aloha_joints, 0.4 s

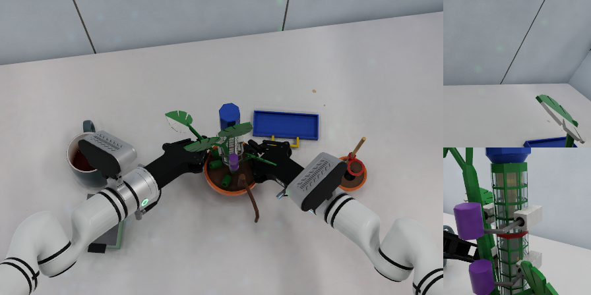R joints 15 113 -123 -52 -17 -20 40, 461 -70 64, 73 57 -37, 62 -79 0, 5. L joints -37 -103 151 45 -22 29 -60, 466 12 97, 56 -74 -37, -59 -67 45, 6. Camera 102 23 1030, 35 -4 -94, -11 -99 0
[-0.642, -1.792, 2.643, 0.783, -0.386, 0.504, -1.042, 0.09, 0.270, 1.972, -2.143, -0.904, -0.298, -0.350, 0.692, 0.08]

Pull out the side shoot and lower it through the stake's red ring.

[-0.638, -1.746, 2.635, 0.860, -0.387, 0.462, -1.042, 0.00, 0.270, 1.972, -2.143, -0.904, -0.298, -0.350, 0.692, 0.00]
